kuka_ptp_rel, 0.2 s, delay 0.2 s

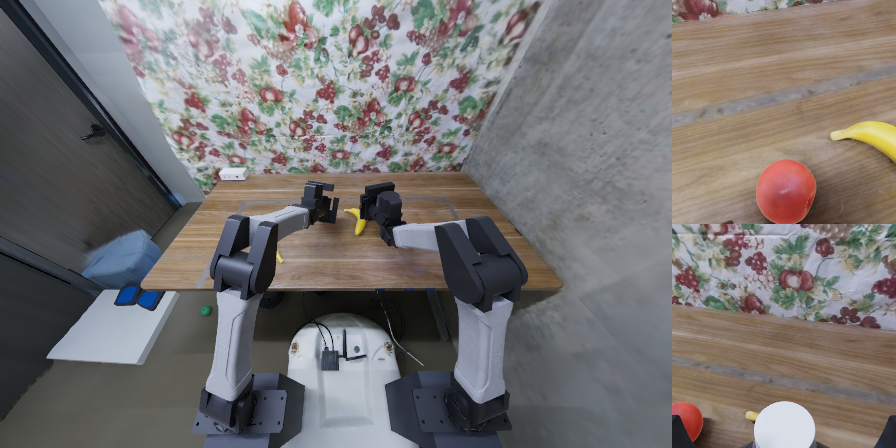R joints 15 123 76 36 0 0, 583 -93 112, 95 26 -19, 26 -96 0, 42. L joints -17 132 99 -1 0 0, 588 75 61, 80 -24 -56, -29 -96 0, 74. Camera 11 24 618, 69 1 -72, -1 -100 -1

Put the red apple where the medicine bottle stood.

R: GRIP(31.1)
L: PTP_REL {A1 0.06, A2 1.67, A3 2.03, A4 -0.57, A5 0.16, A6 0.07}
